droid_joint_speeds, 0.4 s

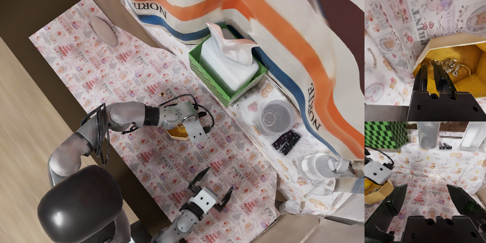R joints -3 -4 2 -39 2 40 11, 304 -125 122, 94 21 -28, 21 -98 0, 82. L joints -82 27 -79 42 1 26 -61, 363 86 18, 13 -3 -99, -97 21 -13, 12. Camera 214 -62 1072, 11 15 -98, 80 -60 0

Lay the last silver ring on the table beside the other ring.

[0.00, 0.00, 0.00, 0.00, 0.00, 0.00, 0.00, 0.00, 0.00, 0.00, 0.00, 0.02, 0.00, -0.05, 0.01, 0.95]
